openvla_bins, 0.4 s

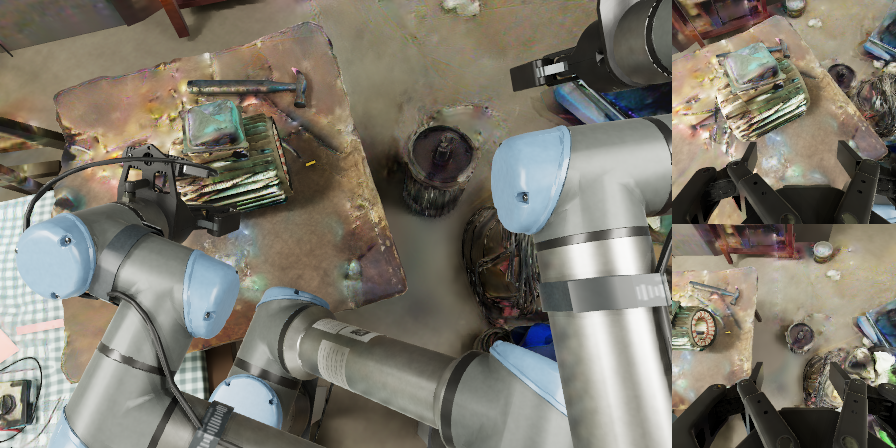R 264 -191 595, -11 -16 98, 96 -26 7, 73. L -199 -31 730, 19 -21 96, 97 21 -15, 87. Camera 975, -8 -32 -94

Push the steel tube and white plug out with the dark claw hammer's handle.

77 63 151 125 97 63 165 98 186 187 137 138 149 254
